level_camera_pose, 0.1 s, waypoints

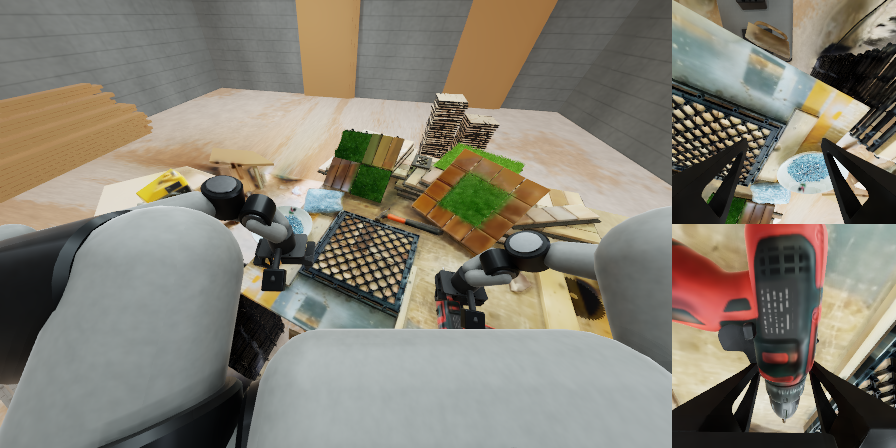R 320 557 238, -1 100 0, -98 -1 18, 57. L -117 449 278, 0 100 0, -100 0 2, 89. Base. Camera 597, 0 72 69, 100 0 0
R580639309499600500402499518057 L471612319500600500400500502089 B500500500

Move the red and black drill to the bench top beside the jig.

R580640309499600500402499518016
